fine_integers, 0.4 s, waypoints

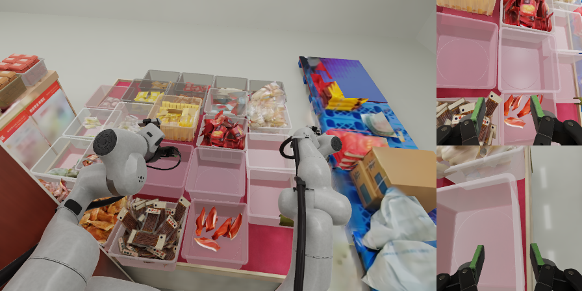R 869 -420 196, 61 23 -76, 3 -96 -26, 65. L 466 227 506, 58 -21 -79, 2 -96 28, 65. Camera -101 3 1191, 68 3 -73, 8 -100 3
86944,-41965,19604,-27223,782,-9385,6521,46592,22715,50649,27425,1519,8696,6494

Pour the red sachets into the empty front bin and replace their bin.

done
